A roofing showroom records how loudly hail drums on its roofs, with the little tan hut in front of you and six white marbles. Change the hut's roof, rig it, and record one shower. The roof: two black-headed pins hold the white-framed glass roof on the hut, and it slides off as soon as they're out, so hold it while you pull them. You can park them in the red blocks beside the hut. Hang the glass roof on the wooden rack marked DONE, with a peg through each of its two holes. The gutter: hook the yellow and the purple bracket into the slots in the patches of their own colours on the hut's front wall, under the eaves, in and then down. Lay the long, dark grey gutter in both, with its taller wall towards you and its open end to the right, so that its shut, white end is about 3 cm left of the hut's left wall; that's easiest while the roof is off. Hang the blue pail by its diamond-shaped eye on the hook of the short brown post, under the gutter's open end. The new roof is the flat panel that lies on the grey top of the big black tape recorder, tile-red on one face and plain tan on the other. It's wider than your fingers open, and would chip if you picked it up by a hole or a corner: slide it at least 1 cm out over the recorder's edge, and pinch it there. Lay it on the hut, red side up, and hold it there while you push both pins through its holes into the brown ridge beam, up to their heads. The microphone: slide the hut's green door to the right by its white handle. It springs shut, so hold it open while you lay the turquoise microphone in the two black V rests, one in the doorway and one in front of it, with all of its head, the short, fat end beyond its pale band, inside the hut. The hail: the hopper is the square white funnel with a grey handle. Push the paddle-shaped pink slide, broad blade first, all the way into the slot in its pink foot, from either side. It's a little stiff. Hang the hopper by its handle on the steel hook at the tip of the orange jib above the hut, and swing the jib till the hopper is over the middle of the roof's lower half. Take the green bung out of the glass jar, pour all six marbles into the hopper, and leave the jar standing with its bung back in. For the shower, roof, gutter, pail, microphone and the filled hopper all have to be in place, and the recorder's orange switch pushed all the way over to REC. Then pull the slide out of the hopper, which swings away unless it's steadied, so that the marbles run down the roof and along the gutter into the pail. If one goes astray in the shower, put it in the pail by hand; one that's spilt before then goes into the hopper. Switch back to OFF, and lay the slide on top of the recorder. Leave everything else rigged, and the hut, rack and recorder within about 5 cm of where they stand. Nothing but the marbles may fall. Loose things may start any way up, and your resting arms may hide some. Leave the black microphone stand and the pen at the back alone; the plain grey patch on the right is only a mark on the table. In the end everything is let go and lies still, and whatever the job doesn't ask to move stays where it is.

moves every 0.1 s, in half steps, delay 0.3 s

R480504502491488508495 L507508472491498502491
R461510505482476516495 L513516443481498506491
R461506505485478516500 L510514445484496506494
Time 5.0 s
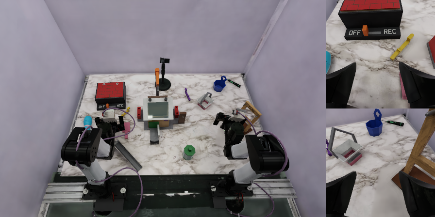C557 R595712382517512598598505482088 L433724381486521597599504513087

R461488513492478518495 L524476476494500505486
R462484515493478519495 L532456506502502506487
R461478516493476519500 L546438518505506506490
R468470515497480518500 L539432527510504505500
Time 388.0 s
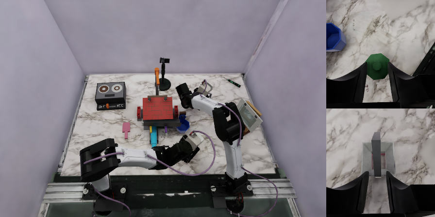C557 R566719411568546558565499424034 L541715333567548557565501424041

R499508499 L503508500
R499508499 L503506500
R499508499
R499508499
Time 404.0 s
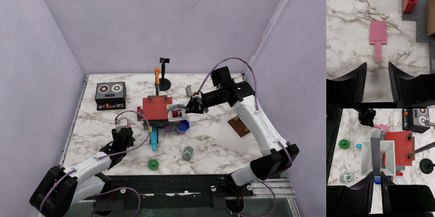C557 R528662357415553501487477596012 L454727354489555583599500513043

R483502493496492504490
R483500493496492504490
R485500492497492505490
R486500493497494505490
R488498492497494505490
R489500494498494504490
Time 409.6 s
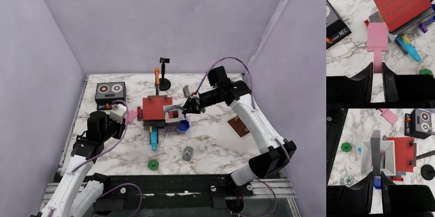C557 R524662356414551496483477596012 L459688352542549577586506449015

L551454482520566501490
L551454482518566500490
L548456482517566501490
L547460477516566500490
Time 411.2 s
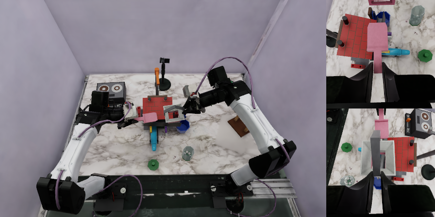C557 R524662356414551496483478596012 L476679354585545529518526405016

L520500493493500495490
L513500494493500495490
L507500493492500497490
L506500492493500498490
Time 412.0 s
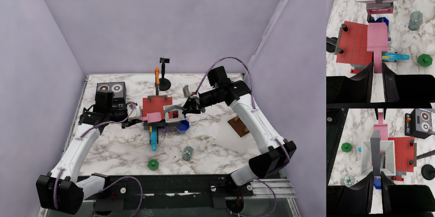C557 R524662356414551496483478596012 L481678354586543527517526405016

L506498489493500498490
L506498489495502497490
L506498489495502497490
L506498489
L506498489
L506498489
L505498490
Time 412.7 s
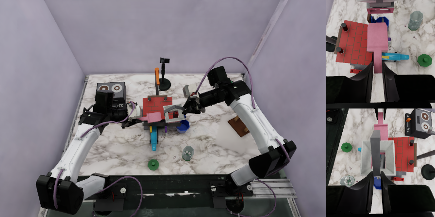C557 R524662356414551496483478596012 L481679354586543527518525405016

L505498490
L505498490
L505496490
L505496490
L505498490
L505498490
L505498490
L505498490
L506498492
L505498493
L502496493
L502496493
L503496495
L510498494
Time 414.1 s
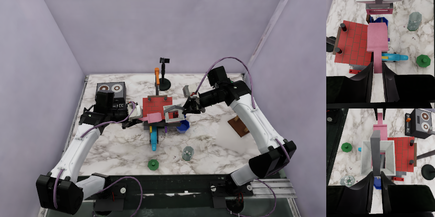C557 R524662356414551496483478596012 L481679353586543527518524405016

L516498494497504497490
L522498494499504496490
L516498500
L515498502
L515496505
L517496507
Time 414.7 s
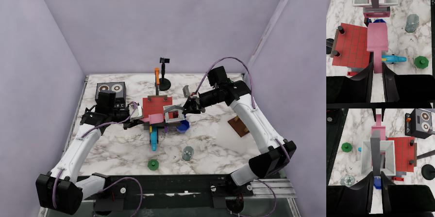C557 R524662356414551496483478596012 L483679352587542525516523404016

L512498508
L506500510
L501502510
L499504508
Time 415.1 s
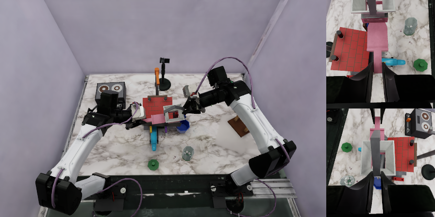C557 R524662356414551496483478596012 L486678352588541523515523404016

L499504508
L499504508
L498504507
L500504506
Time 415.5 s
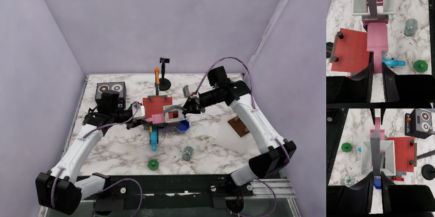C557 R524662356414551496483478596012 L487678352588541524515523404016

L500504506
L500504506
L498504507
L498504507
L498504507
L498502504
L498502504
L498502504
L498502504
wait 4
L505500503
L511498504
L515498502
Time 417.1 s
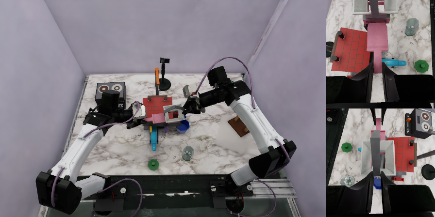C557 R524662356414551496483478596012 L487678353588541524516523404016

L513498502
L507496502
L503496503
hold
hold
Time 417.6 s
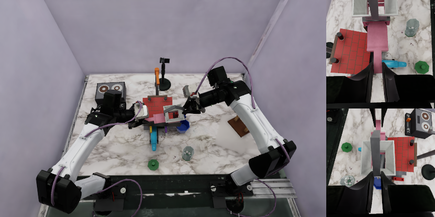C557 R524662356414551496483478596012 L488679353588542524516523404016

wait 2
L503496500
L504494499501502499490
L508494501
L511494501
L515494502
L515492502
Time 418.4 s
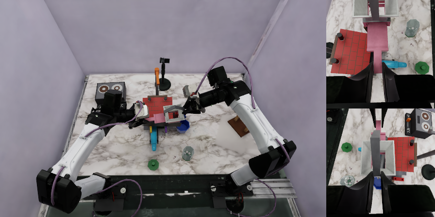C557 R524662356414551496483478596012 L489679353588541524516523404016

L515492505
L515492502
L515492502
L515492502
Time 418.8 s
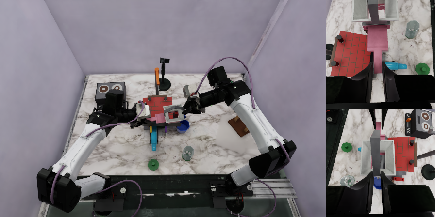C557 R524662356414551496483478596012 L491678353588541524516523404016

L515492502
L515490502
L517492504
L518492505499498501490
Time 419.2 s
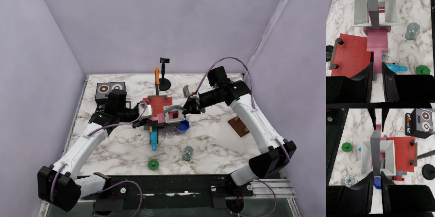C557 R524662356414551496483478596012 L493678354588541524515523404016

L514494504
L508494503
L501494501
L499494501
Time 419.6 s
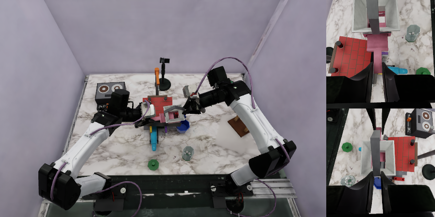C557 R524662355414551496483478596012 L496678354588541524515523404016

L499494501
L499494501
L499494501
L499494501
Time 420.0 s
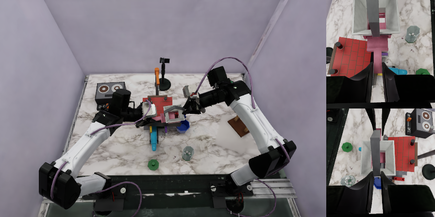C557 R524662355414551496483478596012 L496678354588541524516522404016

L499494501
hold
hold
hold
hold
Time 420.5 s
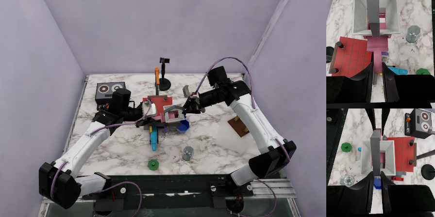C557 R524662356414551497483478596012 L496678355588542525516523404016

L503496500
R500498497 L504496502503500497490
R499498496500498500490 L505494503
R497498497 L507494502
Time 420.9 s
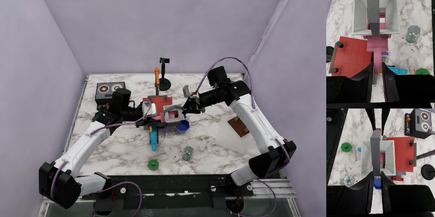C557 R524662356414551497483478596012 L496678354587542525516522404016

R496498496500498503490 L511492504
R496496496 L514492504504502496490
R495496494 L517490504
R495496494 L517490504504502496490
R495496494500496503490 L520490504504502496490
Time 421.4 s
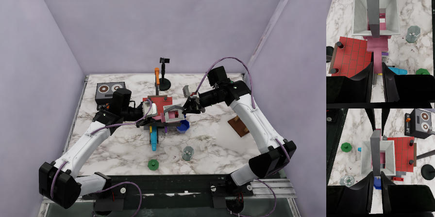C557 R524662356414551496483478596012 L497678354587542525517522404016

R492494494 L522488504504504496490
R492494494 L525488504503504495490
R491494492500496506490 L524486506505504493490
R491492492500496506490 L525486504505504493490
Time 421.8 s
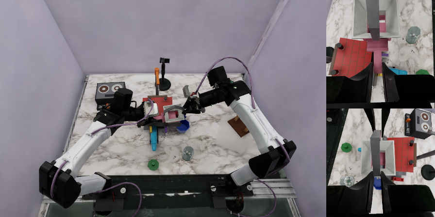C557 R524662356414551496483478596012 L498678355587542525517523404016

R489492491500494506490 L525484504505504493490
R491492492500494506490 L521484503506504495490
R491492492500496506490 L515486502506504495490
R491492492500496506490 L513486502506504495490
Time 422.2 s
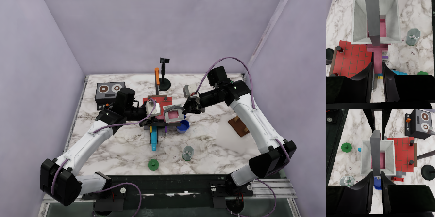C557 R524662356414550496483478596012 L500677355587542524516522404016

R491492492500496506490 L511488501506504495490
R491492492500496506490 L511488501506504495490
R491492492500496506490 L510486502506502495490
R491494492501496504490 L510486502506502495490
R491494492501496504490 L510488502506502495490
R492494494501496504490 L510488502506504495490
R493494493 L510488502505504493490
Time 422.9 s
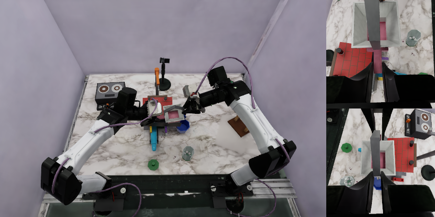C557 R524662356414550496483478596012 L501677355587542524516523404016

R493494493 L510488502505504493490
R493494493 L511488501505504493490
R493494493 L511488501505504493490
R493494493 L510488502505504493490
R493494493 L511488501505504493490
R493494493 L511488501505504493490
R493494493 L511488501505504493490
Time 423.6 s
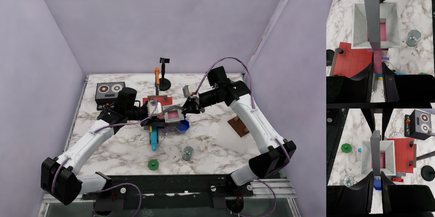C557 R524662356413550496483477596012 L501677355587542525516523404016

R495494494 L510488502505504493490
R498494494 L511488501505504493490
R498494494 L511488501505504493490
R498494494 L510488499505504493490
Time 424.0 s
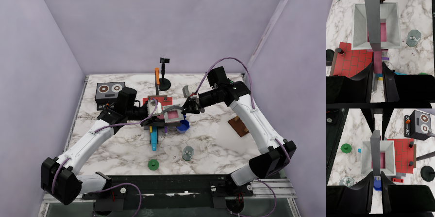C557 R523662356413550496482477596012 L501677355587542525516523404016

R498494494 L508488501503504495490
R498494494 L508488501503504495490
R498496494 L508488501504504496490
R498496494 L510488499503504495490
R499496496 L506494500503502497490
R500498500500500500490 L500498500501500499490
L500500500
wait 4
L500500500500500500519
L500498500500500500519
L500500500500500500517
R511506509502506496490
R516510515502508493490
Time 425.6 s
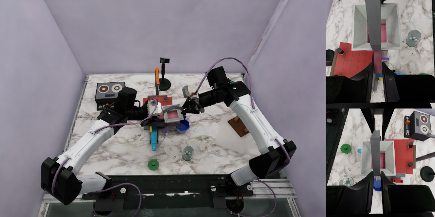C557 R523661355413548495481476595012 L501677355587542525516523404024

R516510515502508493490
R516512515501508492490
R516512515501508492490 L499500499500500500514
R516512515501508492490 L497500500500500500515
R516512515501508492490 L484498488500504500513
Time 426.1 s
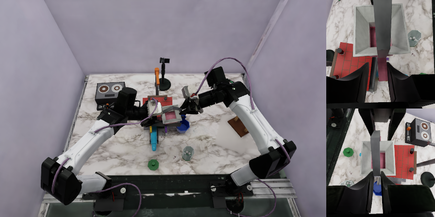C557 R521660354412546492479476595012 L501677355588542525516523404034

R516512515501508492490 L469496474500510500500
R515512514501508492490 L452494470500512500500
R513512512501508492490 L440492465497512500500
R512510511502508493490 L429490464496506498500
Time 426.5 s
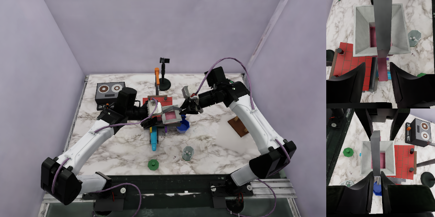C557 R521660353411546492479476595012 L501677355588542524516523404049

R511510512502506493490 L422490463493504498500
R512510511502506493490 L425504457492488497509
R512510511502506493490 L432520450489474494509
R512510511502506493490 L473544439489464488511
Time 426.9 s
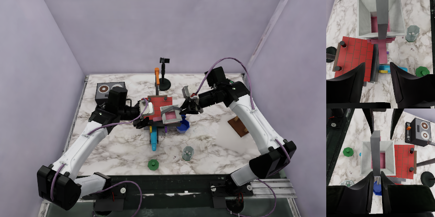C557 R521660354412546492479476595012 L492675354588541525516523404049

R512510511502506493490 L502558439488456484506
R512510511502506493490 L530560455491458484508
R509510510500506494490 L539556471494458484505
R505508506500504494490 L526538499497462487500
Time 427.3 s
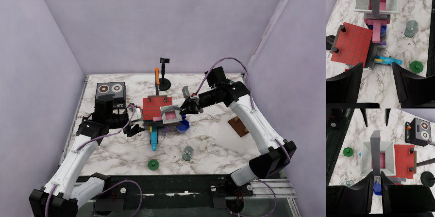C557 R521660354412546493480476595012 L483678346586538534528520406061

R503506503 L530538503497462487500
L534536502498462486500
L531534499498468486500
L534538496498470486507
